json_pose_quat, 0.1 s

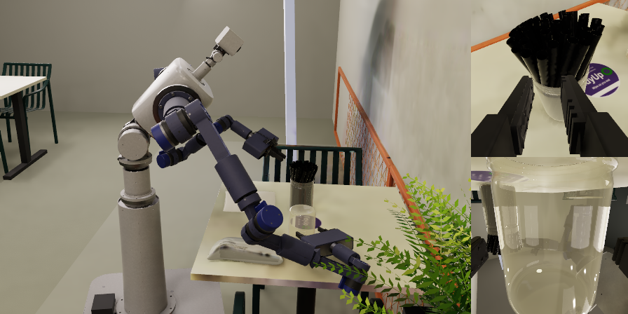R 569 -325 70, -30 95 -11, -95 -30 0, 82. L 549 70 204, 73 -55 -42, -65 -75 -15, 17. Base. Camera 125 -1829 912, 11 93 -34, 99 -12 0
{"right": {"position": [0.569, -0.325, 0.070], "rotation": [0.393, -0.600, 0.441, 0.540], "gripper": 0.082}, "left": {"position": [0.549, 0.070, 0.204], "rotation": [0.129, 0.774, -0.332, 0.524], "gripper": 0.017}, "base": [0.000, 0.000, 0.000]}

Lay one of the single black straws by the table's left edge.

{"right": {"rotation": [0.394, -0.600, 0.442, 0.539]}, "left": {"position": [0.550, 0.068, 0.201], "rotation": [0.127, 0.775, -0.333, 0.522]}}
